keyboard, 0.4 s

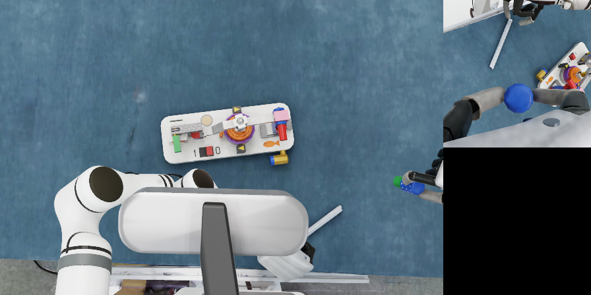R 347 832 55, -56 81 -18, -76 -42 50, 28, tips -1 94 124, -16 119 151, -14 79 81, -30 80 71, -46 83 61. L 153 1057 -66, 20 97 12, 62 -3 -78, 33, tips 0 89 126, 20 119 147, 18 80 82, 34 81 71, 54 79 71. Camera 1120, 0 99 15, 100 0 0

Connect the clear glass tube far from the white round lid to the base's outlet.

R> x28 L> a1 f6 s6 i2 e2 x3
